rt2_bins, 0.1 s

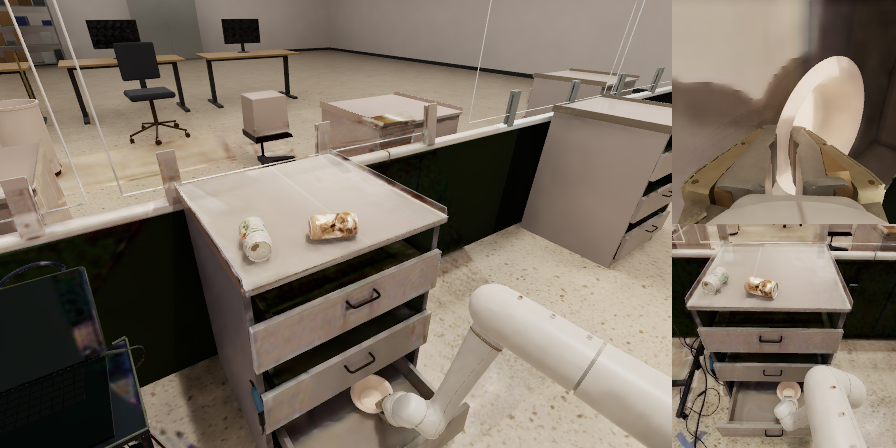R 648 -49 120, 65 -3 -76, 76 -3 65, 4. Camera 129 490 1244, 71 -49 -50, -57 -82 0

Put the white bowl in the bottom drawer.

0 128 128 128 128 128 129 206
